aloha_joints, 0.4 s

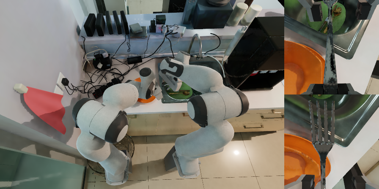R joints 0 -1 4 -133 26 118 98, 454 -153 157, -22 37 -90, -90 -44 4, 45. L joints -44 0 9 -140 -15 152 86, 424 -63 146, 12 -23 -97, -90 -43 -1, 15. Camera -143 48 1095, 50 -2 -87, -9 -100 -2
[-0.774, 0.004, 0.150, -2.435, -0.260, 2.656, 1.499, 0.20, 0.008, -0.010, 0.072, -2.326, 0.454, 2.064, 1.715, 0.57]

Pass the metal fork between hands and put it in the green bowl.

[-0.772, 0.000, 0.150, -2.430, -0.266, 2.644, 1.519, 0.00, 0.019, 0.018, 0.083, -2.341, 0.514, 2.132, 1.696, 0.57]
